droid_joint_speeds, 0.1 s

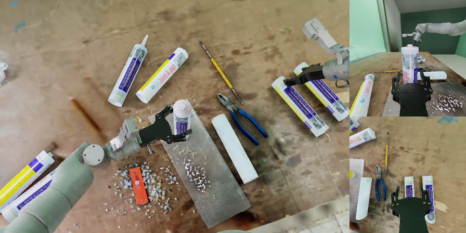R joints 55 69 -51 -80 54 63 32, 517 -406 120, 41 24 -88, 36 -93 -9, 70. L joints -58 35 97 -72 -75 -36 -39, 455 -36 126, 19 -98 8, -98 -19 0, 70. Camera 125 61 1048, 35 -8 -93, -23 -97 0

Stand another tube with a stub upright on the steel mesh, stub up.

[0.00, 0.00, 0.00, 0.00, 0.00, 0.00, 0.00, 0.00, 0.00, 0.35, 0.00, -0.14, -0.07, -0.04, -0.19, 0.00]
